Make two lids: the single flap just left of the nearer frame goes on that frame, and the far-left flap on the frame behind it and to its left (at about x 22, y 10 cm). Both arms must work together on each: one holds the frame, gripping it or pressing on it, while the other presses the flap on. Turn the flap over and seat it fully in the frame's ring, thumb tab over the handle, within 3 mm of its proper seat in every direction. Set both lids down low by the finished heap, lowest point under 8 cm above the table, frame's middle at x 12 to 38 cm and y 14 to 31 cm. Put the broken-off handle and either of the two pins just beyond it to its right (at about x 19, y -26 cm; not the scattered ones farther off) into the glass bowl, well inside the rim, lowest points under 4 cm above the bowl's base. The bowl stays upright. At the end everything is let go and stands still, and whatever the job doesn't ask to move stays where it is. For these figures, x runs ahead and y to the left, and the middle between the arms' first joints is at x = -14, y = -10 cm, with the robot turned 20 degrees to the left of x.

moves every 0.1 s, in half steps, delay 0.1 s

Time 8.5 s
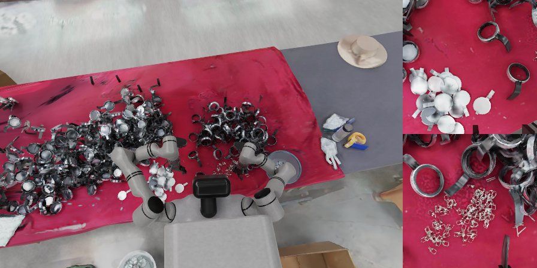C562 R552823361500600500599500485003e594764340 L465792354500600500596501472065e417727348

hold
hold
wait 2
R530498502500508500498 L497522493498510499500
R561498503500514500498 L494546488498520499500
R580500504498518499498 L491560484500522500500
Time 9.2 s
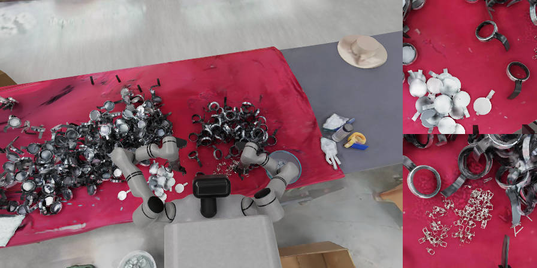C562 R556822361500600500598501483003e598762340 L465795354500600500594500467065e416729347

R555502501498512499498e553466473 L495542489500514500500
R552502502498512499498e550462476 L495548489498516499500
R560498505500512500498 L494562488501524498500e482534483
R561500503501512498498 L492562483500522500500e484534481
R563502500500512500498 L492560483500522500500
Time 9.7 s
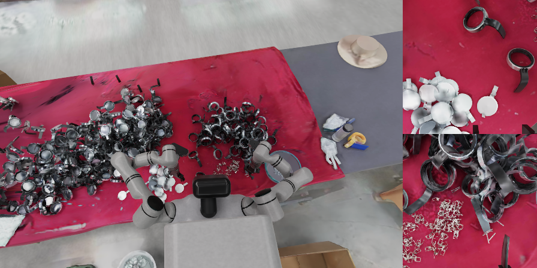C562 R570822362500600500596500472003e609756332 L463809351500600500587500450065e413738344

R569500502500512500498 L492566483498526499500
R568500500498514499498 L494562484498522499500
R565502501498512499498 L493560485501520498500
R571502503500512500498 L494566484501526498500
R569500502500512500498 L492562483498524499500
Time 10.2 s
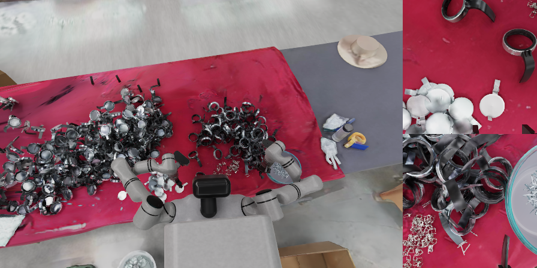C562 R586822363500600500593501464003e616752323 L460825347500600501573501432065e409747338

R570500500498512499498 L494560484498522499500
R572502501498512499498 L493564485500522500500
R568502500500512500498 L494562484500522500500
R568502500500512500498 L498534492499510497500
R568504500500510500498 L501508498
